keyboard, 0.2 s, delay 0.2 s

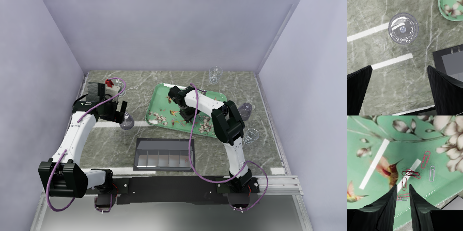R 92 915 528, 33 92 23, 58 -1 -81, 18. L -274 780 466, 15 83 54, 96 1 -29, 86. Camera 948, 1 86 52, 100 -1 0

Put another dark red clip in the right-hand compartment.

R> f3 x1
